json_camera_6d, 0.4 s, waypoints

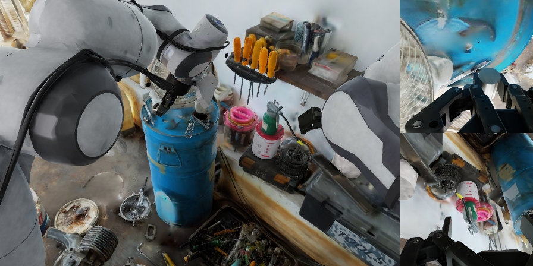R 279 -5 630, -7 31 95, -100 0 -7, 88. L -124 -75 886, -48 54 69, -23 68 -69, 26. Camera 1150, 2 -74 -67
{"right": {"position": [0.279, -0.005, 0.630], "rotation": [0.028, 0.949, -0.313, -0.997, 0.005, -0.073], "gripper": 0.088}, "left": {"position": [-0.124, -0.075, 0.886], "rotation": [0.844, 0.496, 0.203, -0.234, 0.682, -0.693], "gripper": 0.026}}

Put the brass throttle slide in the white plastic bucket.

{"right": {"position": [0.279, -0.005, 0.630], "rotation": [0.028, 0.949, -0.313, -0.997, 0.005, -0.073], "gripper": 0.088}, "left": {"position": [-0.130, -0.076, 0.872], "rotation": [0.855, 0.489, 0.174, -0.244, 0.675, -0.696], "gripper": 0.000}}
